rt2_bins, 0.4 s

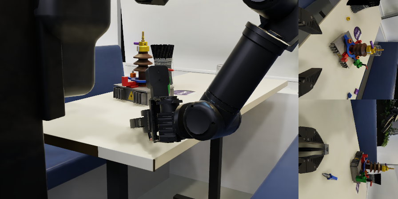R 112 -173 29, 61 73 -30, 77 -64 0, 27. L 313 301 202, 47 -64 -61, -80 -59 0, 84. Camera -680 -699 297, 83 53 -21, 54 -84 0

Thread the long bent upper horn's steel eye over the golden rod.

0 131 132 126 128 128 128 255 128 128 128 128 128 128 53
